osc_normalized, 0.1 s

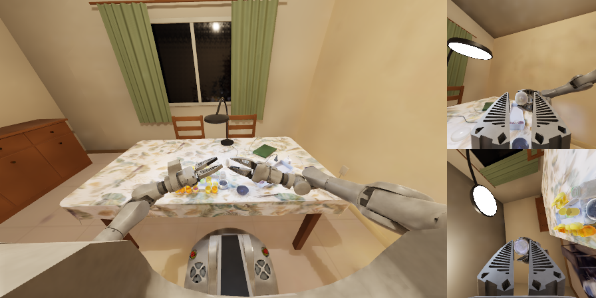R 275 -20 224, 25 94 23, -12 26 -96, 40. L 252 52 244, 36 -91 21, -93 -35 8, 64. Base. Camera -235 24 594, 87 -1 -49, -2 -100 -2

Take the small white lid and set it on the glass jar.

[-0.015, 0.007, 0.008, 0.030, 0.022, -0.006, 0.40, -0.003, -0.014, 0.004, -0.009, -0.004, -0.003, -0.05, 0.000, 0.000, 0.000]
